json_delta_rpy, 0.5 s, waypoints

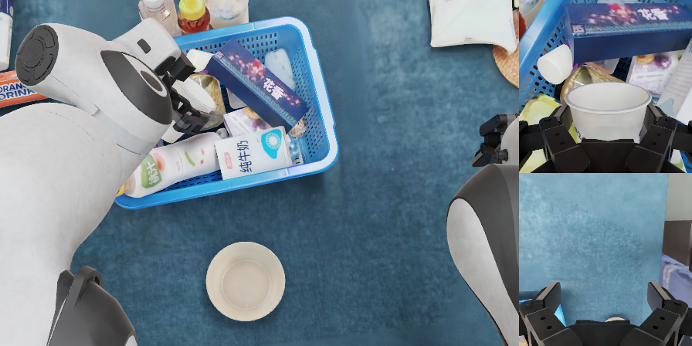R 325 -253 320, 0 1 -100, -100 1 0, 85. L 569 101 110, 19 -42 -89, -84 -53 7, 69. Camera 161 22 1031, 29 -2 -96, -8 -100 0

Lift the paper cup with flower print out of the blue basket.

{"left": {"position": {"x": 8.6, "y": -14.3, "z": 30.8}, "rotation": {"roll": -4.1, "pitch": -1.5, "yaw": -1.5}}}
